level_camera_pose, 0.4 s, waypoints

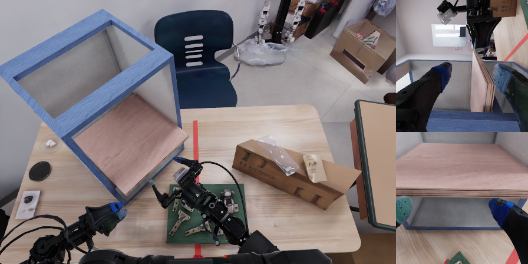R -112 737 315, -75 8 65, 66 0 75, 93. L -214 708 189, 86 1 51, -1 100 1, 51. Camera 925, -1 85 52, 100 1 0
R472684329425508565566500575093 L446677297586501551499600501051

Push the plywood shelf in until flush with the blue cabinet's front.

R468685333425509565566500575094 L446677297586501551499600501052
